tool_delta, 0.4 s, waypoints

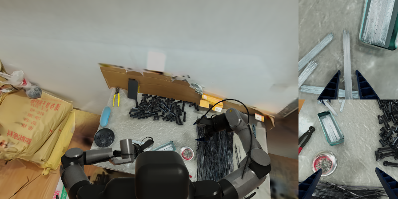R 311 1141 417, -59 81 0, 0 0 100, 98. L -21 1282 316, 30 93 23, 61 0 -79, 26. Camera 1313, 1 87 49, 100 -2 0

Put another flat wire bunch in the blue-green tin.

R500500500500500500500 L493500512500499500474
